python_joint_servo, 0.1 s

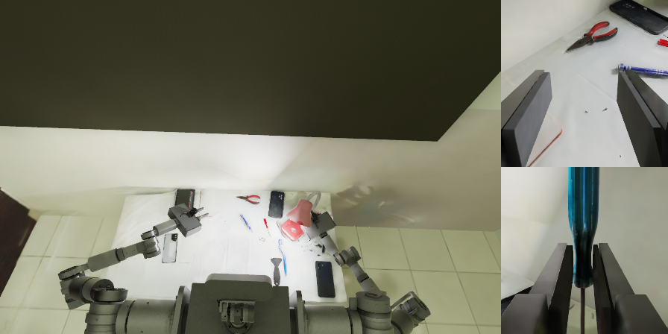R joints 116 -47 -134 -81 38 -18 4, 564 -308 155, 88 47 9, 46 -88 14, 9. L joints -104 -44 152 -127 -1 36 -36, 497 209 188, 59 -63 -49, -73 -68 0, 32. Camera -80 -19 1435, 57 0 -82, 3 -100 2
right.servo_j([2.024, -0.825, -2.347, -1.420, 0.658, -0.309, 0.063])
right.gripper.move(0.009)
left.servo_j([-1.807, -0.776, 2.646, -2.215, -0.025, 0.626, -0.633])
left.gripper.move(0.032)

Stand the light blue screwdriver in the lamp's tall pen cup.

right.servo_j([1.904, -0.972, -2.153, -1.403, 0.668, -0.219, -0.105])
right.gripper.move(0.000)
